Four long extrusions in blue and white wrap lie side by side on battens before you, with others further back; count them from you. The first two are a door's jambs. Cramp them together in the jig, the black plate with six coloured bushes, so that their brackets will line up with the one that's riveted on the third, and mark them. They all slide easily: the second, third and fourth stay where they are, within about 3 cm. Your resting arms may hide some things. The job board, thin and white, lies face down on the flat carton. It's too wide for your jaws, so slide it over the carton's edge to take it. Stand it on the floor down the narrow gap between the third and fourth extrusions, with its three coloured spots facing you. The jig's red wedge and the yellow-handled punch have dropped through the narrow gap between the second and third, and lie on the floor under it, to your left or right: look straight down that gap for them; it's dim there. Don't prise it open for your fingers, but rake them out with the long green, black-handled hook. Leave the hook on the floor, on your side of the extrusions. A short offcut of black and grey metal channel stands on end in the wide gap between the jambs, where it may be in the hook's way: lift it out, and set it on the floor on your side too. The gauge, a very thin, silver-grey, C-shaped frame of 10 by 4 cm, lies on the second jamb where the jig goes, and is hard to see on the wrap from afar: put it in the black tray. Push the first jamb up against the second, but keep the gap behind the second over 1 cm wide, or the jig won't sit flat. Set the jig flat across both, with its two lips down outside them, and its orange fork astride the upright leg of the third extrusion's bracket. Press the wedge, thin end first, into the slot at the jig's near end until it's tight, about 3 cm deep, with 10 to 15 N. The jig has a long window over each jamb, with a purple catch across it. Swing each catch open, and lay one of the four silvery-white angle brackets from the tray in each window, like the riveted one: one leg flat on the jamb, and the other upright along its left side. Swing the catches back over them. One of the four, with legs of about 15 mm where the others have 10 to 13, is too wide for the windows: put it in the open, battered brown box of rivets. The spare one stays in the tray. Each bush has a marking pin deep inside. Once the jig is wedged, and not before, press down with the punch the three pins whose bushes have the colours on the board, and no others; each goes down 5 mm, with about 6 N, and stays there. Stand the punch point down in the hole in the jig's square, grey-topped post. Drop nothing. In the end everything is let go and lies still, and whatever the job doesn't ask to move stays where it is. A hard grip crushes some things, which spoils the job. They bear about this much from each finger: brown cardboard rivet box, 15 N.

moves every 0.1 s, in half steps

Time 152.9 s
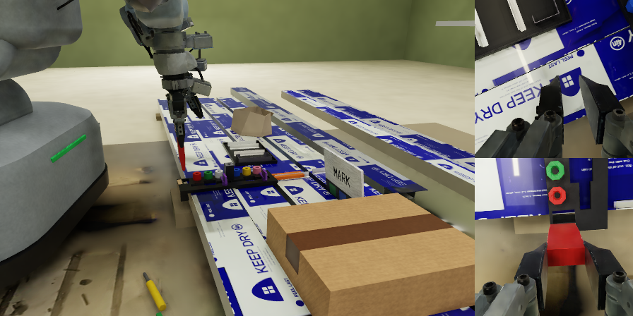C520 R467569454505600502527500404027e473482362 L475561492543590500489506401016e423442564

R504514501494494497490e528466527 L513504510500484516495
R508502499 L506510517500476524495
L517508519500474524494
R495500505e516478513 L515510519500474526500
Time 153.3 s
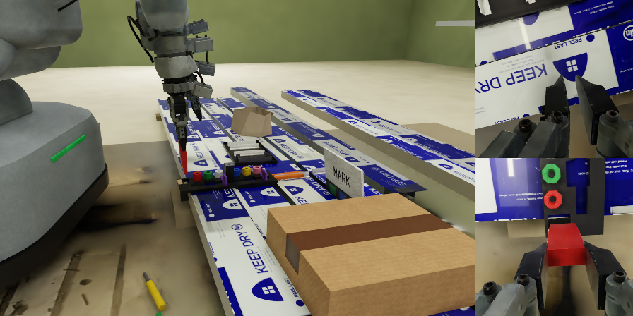C520 R468570453506600500528498404027e476477365 L473564495524597505505504400009e428443563

R495498505e520472515 L517510521500476524500
R504496503 L518508517501480518500
R495500503 L514506516500484514500
L512506514500486514492
